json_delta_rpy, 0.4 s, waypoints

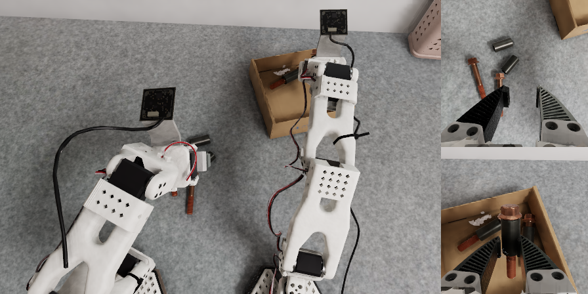R 359 -191 72, 62 -10 -78, -7 -99 8, 18. L 166 22 130, 46 -24 -85, -6 -97 25, 27. Camera -2 -6 557, 40 -2 -92, 1 -100 2

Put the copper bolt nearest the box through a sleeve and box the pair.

{"right": {"position": {"x": -0.2, "y": -0.2, "z": -0.2}, "rotation": {"roll": 0.2, "pitch": 0.0, "yaw": -0.2}, "grip": 0.00}, "left": {"position": {"x": 5.6, "y": 0.1, "z": -43.7}, "rotation": {"roll": 13.2, "pitch": 23.4, "yaw": 0.4}, "grip": 0.26}}
